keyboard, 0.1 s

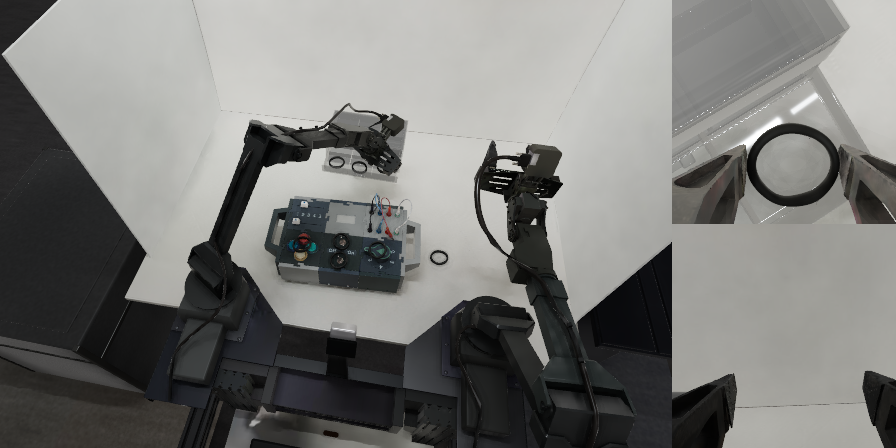R 353 603 584, 12 3 99, 99 6 -12, 67. L 141 906 821, 36 87 33, 70 -1 -72, 48. Camera 976, 0 83 56, 100 0 0

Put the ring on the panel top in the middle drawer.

L> x24
